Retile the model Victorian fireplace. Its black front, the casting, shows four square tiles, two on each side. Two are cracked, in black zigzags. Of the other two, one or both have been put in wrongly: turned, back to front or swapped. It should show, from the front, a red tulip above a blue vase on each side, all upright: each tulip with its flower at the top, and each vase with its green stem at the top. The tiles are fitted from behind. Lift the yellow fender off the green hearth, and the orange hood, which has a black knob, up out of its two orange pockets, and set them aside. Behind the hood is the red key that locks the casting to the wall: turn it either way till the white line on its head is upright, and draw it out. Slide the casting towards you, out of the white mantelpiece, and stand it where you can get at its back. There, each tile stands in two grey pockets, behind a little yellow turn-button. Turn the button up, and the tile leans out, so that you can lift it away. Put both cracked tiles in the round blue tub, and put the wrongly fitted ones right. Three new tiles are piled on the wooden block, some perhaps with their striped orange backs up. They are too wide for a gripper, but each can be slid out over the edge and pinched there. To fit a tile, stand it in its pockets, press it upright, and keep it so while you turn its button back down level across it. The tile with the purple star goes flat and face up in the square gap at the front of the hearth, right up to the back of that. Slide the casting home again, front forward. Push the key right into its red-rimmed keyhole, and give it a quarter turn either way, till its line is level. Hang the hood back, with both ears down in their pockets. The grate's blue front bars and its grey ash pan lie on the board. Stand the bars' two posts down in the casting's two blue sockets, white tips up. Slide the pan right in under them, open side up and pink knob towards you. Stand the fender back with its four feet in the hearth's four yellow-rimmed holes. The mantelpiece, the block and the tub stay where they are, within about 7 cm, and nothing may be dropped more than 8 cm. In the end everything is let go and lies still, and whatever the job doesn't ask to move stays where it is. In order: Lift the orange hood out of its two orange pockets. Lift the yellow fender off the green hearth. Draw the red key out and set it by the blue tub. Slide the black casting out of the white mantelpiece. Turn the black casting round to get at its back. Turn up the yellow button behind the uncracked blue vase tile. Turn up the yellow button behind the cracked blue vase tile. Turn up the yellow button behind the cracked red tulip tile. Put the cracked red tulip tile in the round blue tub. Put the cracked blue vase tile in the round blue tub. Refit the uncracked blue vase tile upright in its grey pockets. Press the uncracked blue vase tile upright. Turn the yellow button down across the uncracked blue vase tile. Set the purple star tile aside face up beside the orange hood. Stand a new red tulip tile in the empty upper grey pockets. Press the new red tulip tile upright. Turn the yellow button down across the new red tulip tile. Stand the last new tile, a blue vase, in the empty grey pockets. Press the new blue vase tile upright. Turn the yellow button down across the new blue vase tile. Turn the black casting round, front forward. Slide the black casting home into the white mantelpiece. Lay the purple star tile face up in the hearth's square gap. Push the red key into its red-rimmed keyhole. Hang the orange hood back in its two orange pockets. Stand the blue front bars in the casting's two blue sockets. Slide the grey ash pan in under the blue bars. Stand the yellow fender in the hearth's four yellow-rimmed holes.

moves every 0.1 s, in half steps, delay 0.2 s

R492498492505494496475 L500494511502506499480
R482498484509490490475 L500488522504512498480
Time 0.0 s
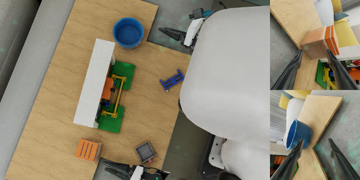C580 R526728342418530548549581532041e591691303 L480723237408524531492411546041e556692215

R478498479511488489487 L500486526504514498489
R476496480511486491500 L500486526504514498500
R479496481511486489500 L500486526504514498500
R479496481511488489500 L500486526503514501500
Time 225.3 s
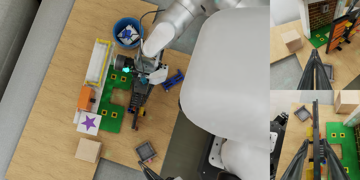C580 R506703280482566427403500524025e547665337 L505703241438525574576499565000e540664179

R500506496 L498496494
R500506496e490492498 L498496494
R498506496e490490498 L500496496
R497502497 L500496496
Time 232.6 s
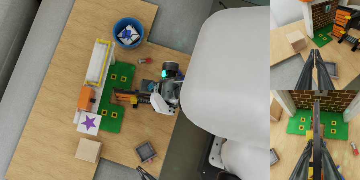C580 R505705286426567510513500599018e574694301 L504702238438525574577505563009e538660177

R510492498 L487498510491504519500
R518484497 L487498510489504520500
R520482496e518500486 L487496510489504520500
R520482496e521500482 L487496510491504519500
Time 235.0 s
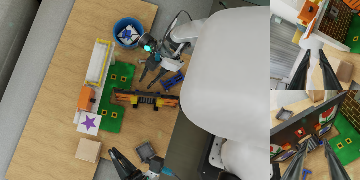C580 R509710293449555434423505564025e575686328 L488696250441505581543586527016e533672185

R494526502502464504500 L487496510491504519500
R494524500502466504500 L487496510491504519500
R493516505502480504500 L492500506494502511500
R495514504501482502500 L493500505495502509500
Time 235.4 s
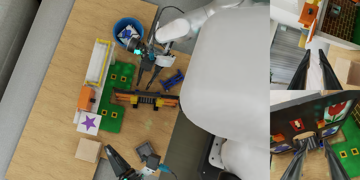C580 R508715292466551421409504542025e565681333 L486695252443502582531593519016e531673186

R497518499501476502500 L492498508492504512500
R494516500502476504500 L492498508494504511500
R495514498501480502500 L492500508495502509500
R495514498501482502500 L494500507493502509500
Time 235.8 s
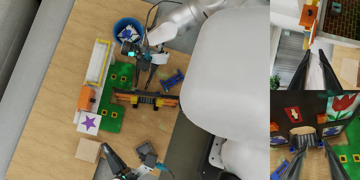C580 R507718293476550417405503530025e555675335 L484695253445502583523596514016e530673187

R497514497501484502500 L493498505494502511500
R497512497501486502500 L495498504497502508500
R498508494501492502500 L495500504496502506500
R497506493 L496500506496502506500
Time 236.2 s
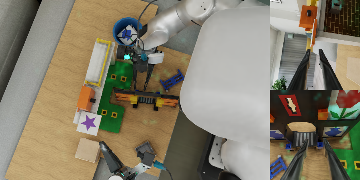C580 R507721292487549414401502516025e547673331 L482694254446501584515598509016e529674188

R499506492 L496500506496502506500
R500506494 L495500504498502505500
R500508494502498499500e483490490 L497500503498502505500
R501506493e483488490 L497500503498502505500
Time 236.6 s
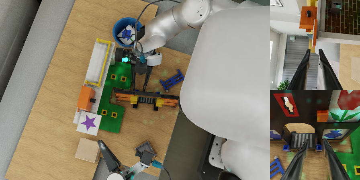C580 R506722291488549413401501514025e545673328 L481694255447501585511599506016e528674189

R499502498
R498502496 L499500503499500503500
R498504494 L500500504498500505500
R500504494 L497500503
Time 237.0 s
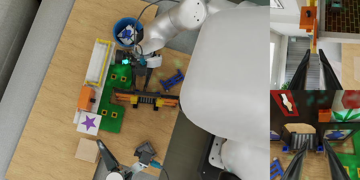C580 R506723290489549414401501513025e543672327 L481694255448500585508600504016e527674189

R502504495 L497500503499502503500
R502504495e488494492 L497500503497502503500
R501506493e487492490 L497500503497500503500
R498504496 L497500503499500503500
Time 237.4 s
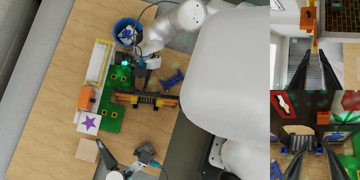C580 R506724289489549414401501513025e543672326 L480694255449500586505600503016e527674189

R498502496 L499500503499502503500
R498502494 L499500503498502505500
R500502494 L497500503
hold
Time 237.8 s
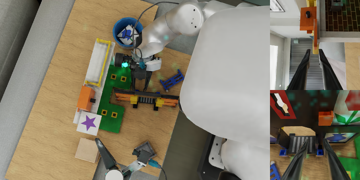C580 R506724288489549414401501513025e541671325 L480694256449500586501600501016e527674190

hold
hold
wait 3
R500502500500498500474 L495500509
R500502500500498500474 L490500517
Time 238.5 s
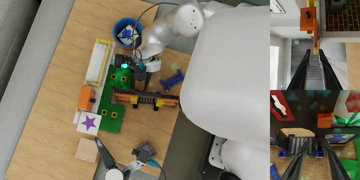C580 R505725287489549414401501513025e541671324 L480694256450500586500600501016e526675190

R500500500500500500487 L489500520
L489500520
R501488502500508500500 L492500512
R502478504500516500500 L497500503
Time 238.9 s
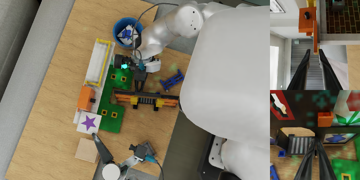C580 R506725287489549414401501513004e541671325 L478694259449500586500600501016e525676193

R499470507501520502497e504464540
R496470506501524502497e506466534
R497480508500530500497
R493486505498536501497
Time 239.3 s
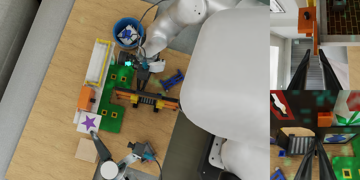C580 R506721287479550416403501525004e543667331 L477694260449500586500600501016e524677194

R495492504500538500497
R497494503500538500497
R498496505498538501497
R496496506498536501497
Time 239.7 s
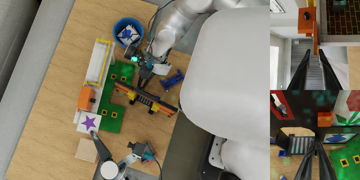C580 R505718288457550425413500550004e546665336 L477694260449500586500600501016e524677194

R495498504499536498497
R495498504500538500497
R497498503500538500497
R497498503498538501497
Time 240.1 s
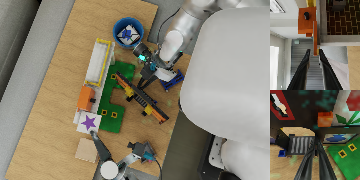C580 R504718290437550440431500572004e550667338 L477694260449500586500600501016e524677194

R497498503498536501497
R497500503498536501497
R494500502498538501497e519532488
R496498502498538501497e519534483
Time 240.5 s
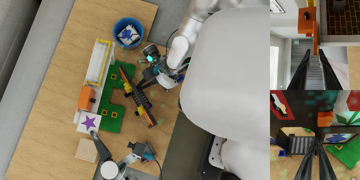C580 R503718291423550461455500589004e553671337 L477694260449500586500600501016e524677194

R496500502500536500497
R493500503500536500497
R493506509497542499497
R493508509497542497497
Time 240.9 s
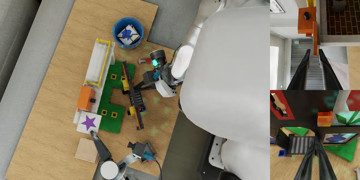C580 R502718291415549483480499598004e559680332 L477694260449500586500600501016e524677194

R488508507497534499497
R484510509498528501497
R485506506500520500497
R488506503500512500497
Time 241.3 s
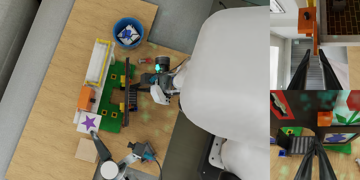C580 R499719293413550506507500600004e569690319 L477694260449500586500600501016e524677194

R486504504500508500497
R485504506500506500497e503506471
R484502504501506502497e504508468
R493506503500506500497
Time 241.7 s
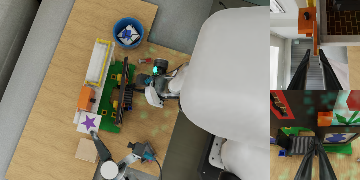C580 R497720294414550513515501599004e569692314 L477694260449500586500600501016e524677194

R490502502
R488502503501504502497
R488500503e501504471
R490500502500504500497e504504468
